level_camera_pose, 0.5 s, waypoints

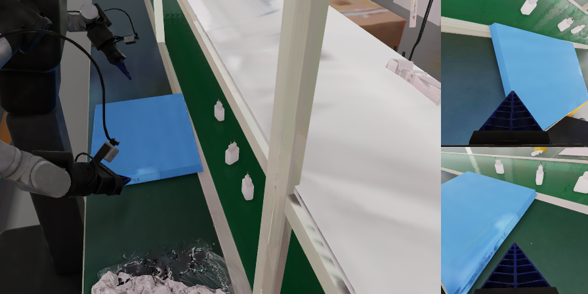R -260 776 931, 52 48 71, 77 10 -63, 0. L -354 734 1510, 62 69 -38, 2 -50 -87, 0. Camera 843, 1 58 82, 100 -1 0
R435694483552548571577510437000 L412683627562569462502450413000

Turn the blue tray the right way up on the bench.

R433696484548546575580512442000 L407689627558569456505443418000
